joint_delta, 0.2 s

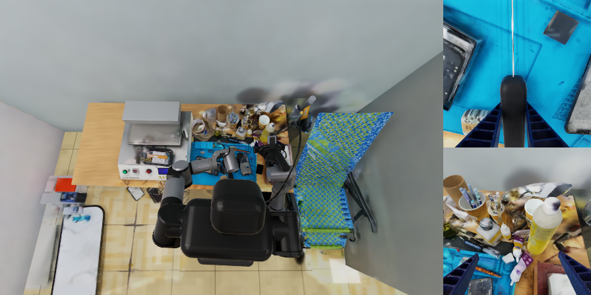R joints -11 -7 -7 -139 -15 87 -93, 442 -215 241, 81 13 -57, 16 -99 0, 103. L joints -59 17 -66 -81 53 86 -3, 296 -16 19, 0 0 -100, 33 -94 0, 30. Camera 64 14 1288, 30 2 -95, 4 -100 -1

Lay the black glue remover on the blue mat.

L501500500499499498500489
